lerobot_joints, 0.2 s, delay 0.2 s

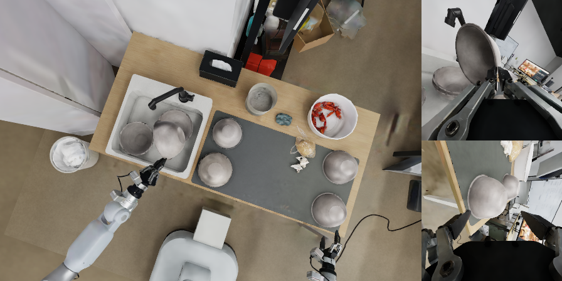R joints -106 25 69 115 -18 -14 -32, 493 -504 108, 83 -11 -54, 54 -6 84, 101. L joints 23 -3 26 -106 -113 -15 14, 601 320 267, 91 -42 4, -38 -78 49, 9. Camera 649 139 1324, 8 2 -100, 29 -96 1
{"right_j1.pos": -106.4, "right_j2.pos": 24.8, "right_j3.pos": 69.0, "right_j4.pos": 114.9, "right_j5.pos": -18.4, "right_j6.pos": -13.9, "right_j7.pos": -32.0, "right_grip.pos": 100, "left_j1.pos": 23.0, "left_j2.pos": -2.8, "left_j3.pos": 26.2, "left_j4.pos": -106.2, "left_j5.pos": -112.6, "left_j6.pos": -15.0, "left_j7.pos": 14.4, "left_grip.pos": 9}

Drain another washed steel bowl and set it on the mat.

{"right_j1.pos": -106.4, "right_j2.pos": 24.8, "right_j3.pos": 69.0, "right_j4.pos": 114.9, "right_j5.pos": -18.4, "right_j6.pos": -13.9, "right_j7.pos": -32.0, "right_grip.pos": 100, "left_j1.pos": 28.2, "left_j2.pos": -8.7, "left_j3.pos": 28.1, "left_j4.pos": -96.1, "left_j5.pos": -143.1, "left_j6.pos": -10.7, "left_j7.pos": 42.6, "left_grip.pos": 0}
